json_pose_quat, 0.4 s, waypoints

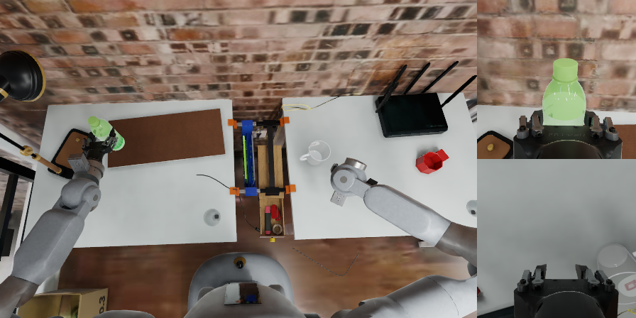R 448 -403 90, 33 -30 -89, 48 87 -11, 50. L 617 472 179, 91 5 -42, 5 -100 0, 62. Camera 168 5 1148, 31 -1 -95, -4 -100 0
{"right": {"position": [0.448, -0.403, 0.090], "rotation": [0.203, 0.233, 0.945, -0.108], "gripper": 0.050}, "left": {"position": [0.617, 0.472, 0.179], "rotation": [0.016, -0.843, -0.020, -0.538], "gripper": 0.062}}

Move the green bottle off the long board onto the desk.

{"right": {"position": [0.448, -0.403, 0.089]}, "left": {"position": [0.618, 0.443, 0.185], "rotation": [-0.018, -0.829, -0.039, -0.557], "gripper": 0.022}}
